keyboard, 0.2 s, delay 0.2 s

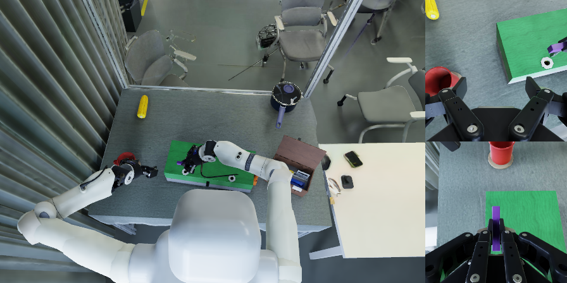R -120 1061 452, -58 81 9, 16 1 99, 12. L -279 1027 430, 21 82 53, 93 0 -38, 86. Camera 1273, 1 88 47, 100 -1 0

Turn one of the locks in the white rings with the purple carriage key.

R> a1 f4 s2 k1 x12
